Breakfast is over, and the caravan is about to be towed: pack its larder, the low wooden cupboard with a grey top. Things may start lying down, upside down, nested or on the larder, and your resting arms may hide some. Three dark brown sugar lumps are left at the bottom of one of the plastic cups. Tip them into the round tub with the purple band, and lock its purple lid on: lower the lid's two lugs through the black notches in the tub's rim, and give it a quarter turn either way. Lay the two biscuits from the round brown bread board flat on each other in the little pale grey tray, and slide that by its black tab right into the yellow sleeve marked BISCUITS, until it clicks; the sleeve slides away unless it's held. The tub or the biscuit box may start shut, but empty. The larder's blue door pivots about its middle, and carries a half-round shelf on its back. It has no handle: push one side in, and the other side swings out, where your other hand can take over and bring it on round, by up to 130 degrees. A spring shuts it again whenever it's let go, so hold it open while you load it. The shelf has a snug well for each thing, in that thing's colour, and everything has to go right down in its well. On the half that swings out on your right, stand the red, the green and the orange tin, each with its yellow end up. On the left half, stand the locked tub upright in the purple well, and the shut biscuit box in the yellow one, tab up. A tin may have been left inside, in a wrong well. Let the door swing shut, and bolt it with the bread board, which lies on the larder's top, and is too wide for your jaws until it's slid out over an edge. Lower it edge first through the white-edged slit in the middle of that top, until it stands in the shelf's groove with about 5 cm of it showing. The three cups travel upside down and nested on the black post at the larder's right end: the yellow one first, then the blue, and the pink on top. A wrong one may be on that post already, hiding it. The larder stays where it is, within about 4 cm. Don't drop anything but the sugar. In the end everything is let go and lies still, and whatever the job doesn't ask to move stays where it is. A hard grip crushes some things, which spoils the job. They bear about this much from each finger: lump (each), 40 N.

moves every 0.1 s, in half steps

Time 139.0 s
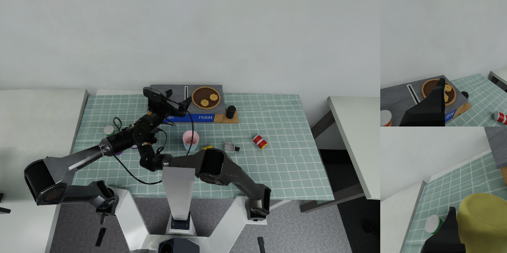C558 R444701368461533586579559514060 L497650372559511580580477444087

R582466515509498485490
R590478516510498483490
R579484512509498485490
R578486510510498487490
R582486508511496489490
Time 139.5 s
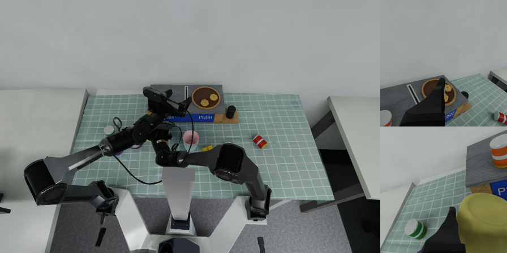C558 R462697369463533587586547518060 L497650372559511580580477444087

R576486509511496489490
R577482517513494490490
R580478520517492488490
R569480518516492491490
R563472530519490494490
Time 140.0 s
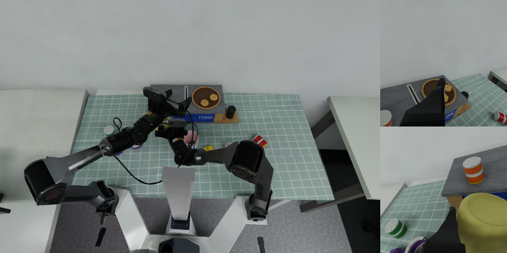C558 R477695372461529588589537527060 L497650372559511580580477444087

R560462539524486496490
R554462540524486496490
R556460539523488497490
R559458542521490498490
R565456544521490498490
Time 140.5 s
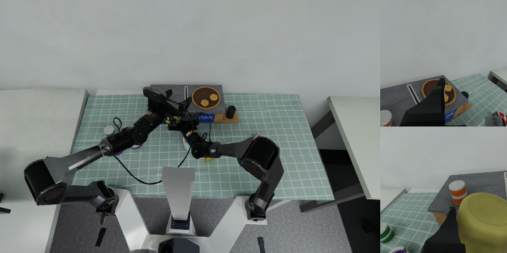C558 R489689381455518587587529539060 L497650372559511580580477444087

R548466532515492500490
R551470528513494499490
R558470529514496496490
R551474524512498497490
R560474522512498497490
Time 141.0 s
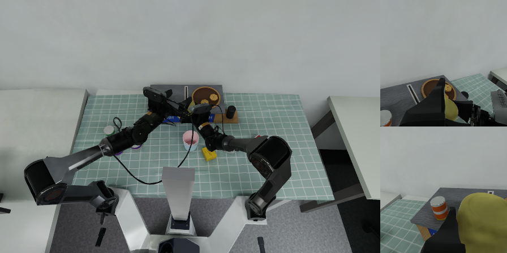C558 R501684387453512587587522544060 L497650372559511580580477444087

R569474523512498497490
R568474521510498498490
R572474521509500496490 L506526499496504511500
R576476520510500493490 L511550500493508518500
R580482518509500492490 L515566500489510526500
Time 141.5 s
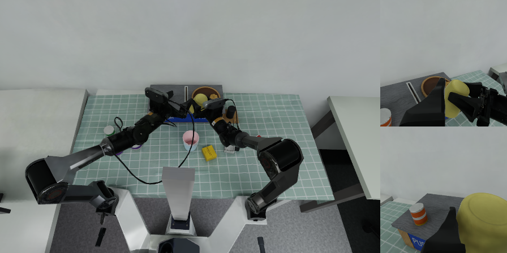C558 R515680393453508588588515545060 L499654372560514578579479443087

R581490517507502491490 L515580496488512529500
R581494517504502489490 L513586494488512533500
R570496516503500492490 L508578494488510527500
R571502518501500491490 L508578492488512529500
R574508521500502489490 L506582489486514528500
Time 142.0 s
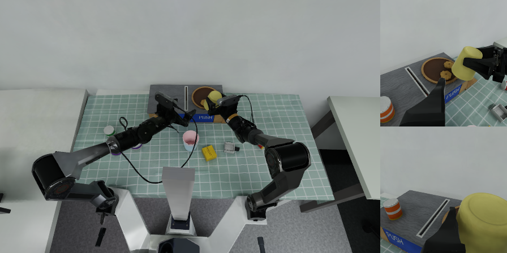C558 R531680397455511589589507545060 L502667371562530572577492437087

R570508522500502489490 L506578489485514526500
R571512528498502490490 L506578484484514524505
R572518532496504491490 L506576482486516523505
R574524536494504492490 L503576481486516523500
R574530536494504492490 L501578478486518523500
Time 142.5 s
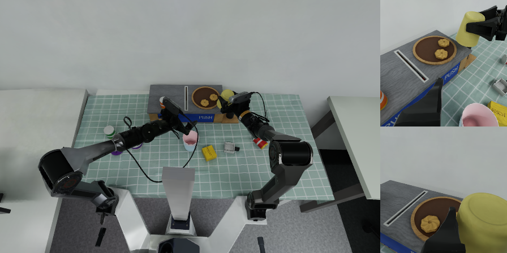C558 R546684403458516589591500542060 L504681368564545562571498429092

R575532538492504492490 L501576476486518523500
R575534538492504492490 L500576474486520523500
R550522526494502496490 L498556481489514515500
R525510513 L499558477487516516500
R509502505 L499560472487518514500
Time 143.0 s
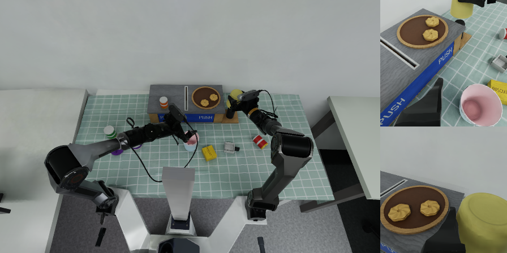C558 R557690408461522589591497541060 L504692364564557552562503421092

R503498503 L498564470485518515500
R503498503 L496548476488514512500
R502498504 L497540477489512509500
R502498504 L497536477489510509500
L497536477491512508500
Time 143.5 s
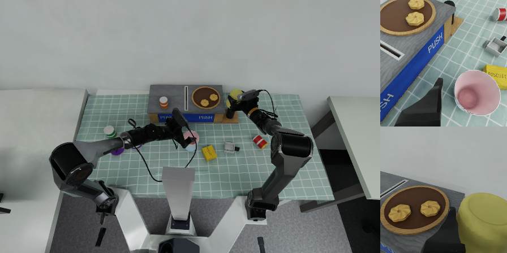C558 R557690408461522589591498541060 L505700360564564543554503416092

L495534478490510507500
L494530481492510506500
L495528483492508506500
L497528482492506506500
L497528482489506505500
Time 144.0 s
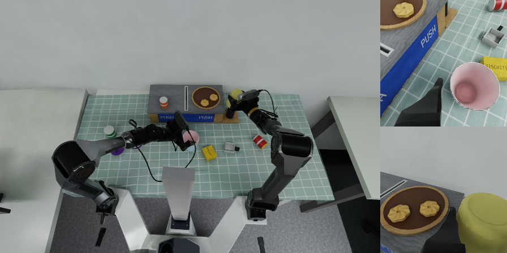C558 R557690408461522589591498540060 L505703358563567538549504413092

L495524483491506504500
L496518485493506503500
L494512487494502502500
L495512489494500501500
L494510492494500501500
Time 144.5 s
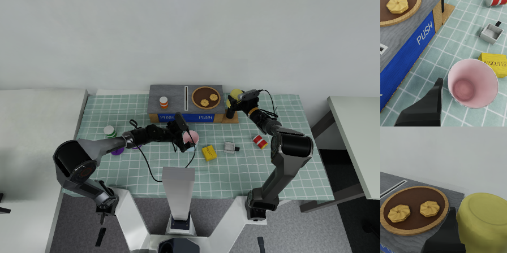C558 R557690408461522589591498540060 L505705357563569536547503412092

L494510492494500501500
L497508493
L498504496
hold
hold
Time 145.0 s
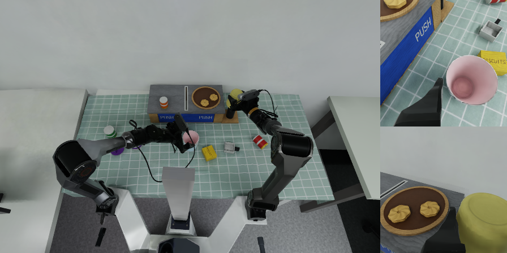C558 R557690408461522589591498541060 L504706356563569535547502412092

hold
hold
R499526498 L508514509
R498554496 L517528519
R500576496 L524530520
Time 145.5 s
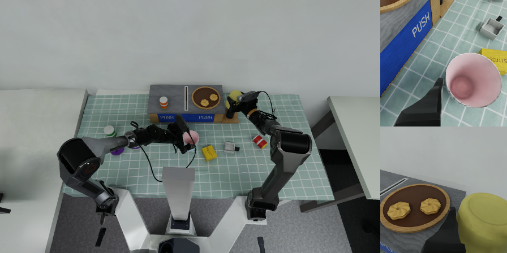C558 R557694408460521589591498542060 L505710356563571533547499412092

R504590494 L528524521
R505588496500504500490 L523510518
R505584496 L516504517
R505570496 L511496511
R502556495 L508494508
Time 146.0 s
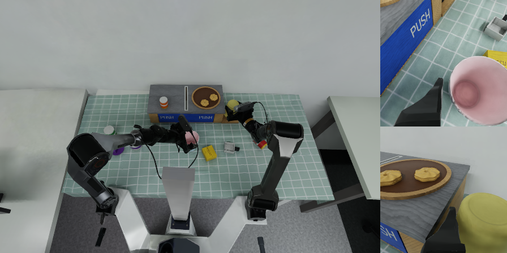C558 R557711408460522589591499541060 L508713358563570533548498412092

R502538495 L507492506
R502526495 L507492506
R502516495 L507492506504500500460
R502510495 L507492506504500500460
R502506495 L504496505504502500460
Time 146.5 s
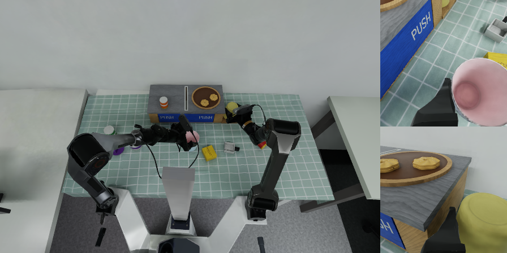C558 R557715408460521589591499541060 L508713359563570534548500412075

R502506495 L503498501502502499460
R502506495 L501498502502500499460
R502504495 L501498502500500500460
R500504496
hold
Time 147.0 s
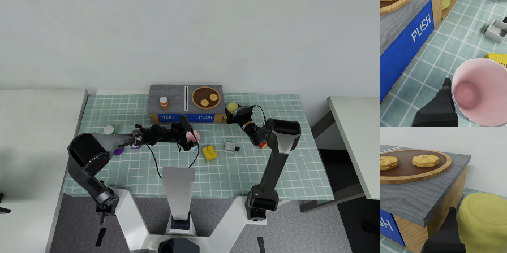C558 R557715408461522590592499540060 L509713359563570534547501412075

R500500500502500499516 L499488498
R498500501502500499516 L499476498
R498500501500500500513 L500456500
L500438500
L499424498501500497490
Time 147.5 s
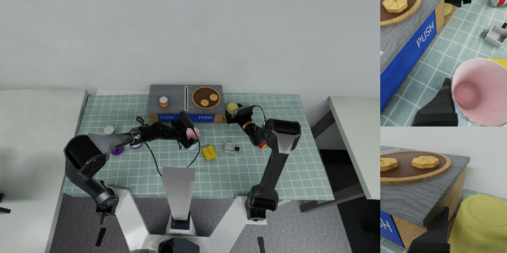C558 R558715408462521590592498540075 L509706360562570535548501412075

L498418494
R509496481 L496418495
R518488460 L494418496
R522476445 L494444496
R523462442503498503500 L491472495
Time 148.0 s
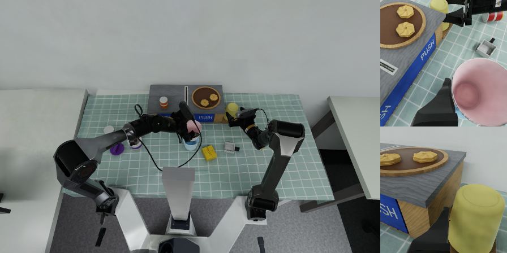C558 R561715401463523590592499538075 L509692360563569535548500412075

R513448438506496504500 L492490497
R507438434505498507500 L494494496
R502438438504498509500 L495494498
R479440446503498512500 L495494498
R458442453504498514500 L497494499
